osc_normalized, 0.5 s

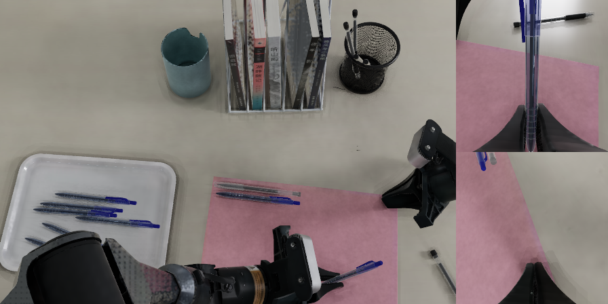R 291 -242 15, -4 69 -72, 80 -41 -43, 0. L 158 -135 29, 15 -85 -51, -99 -17 -2, 7. Camera 3 -4 853, 40 2 -92, 1 -100 -2

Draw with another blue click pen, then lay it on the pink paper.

[0.000, 0.000, 0.000, 0.000, 0.000, 0.000, 1.00, 0.390, -0.022, -0.007, 0.000, -0.005, 0.182, 1.00]
